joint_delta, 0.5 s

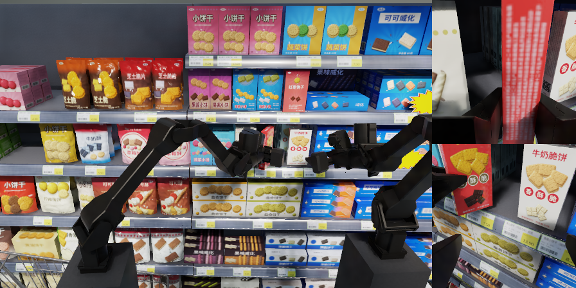R joints 0 63 12 29 -25 -9, 310 -288 111, 84 41 -34, 44 -90 -1, 86. L joints -55 140 88 44 -23 -4, 425 -130 92, 84 -52 -13, -52 -85 1, 18. Camera -554 105 538, 92 -5 -39, -6 -100 0

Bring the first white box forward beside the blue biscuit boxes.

R500500500500500500501 L514619731397502507495
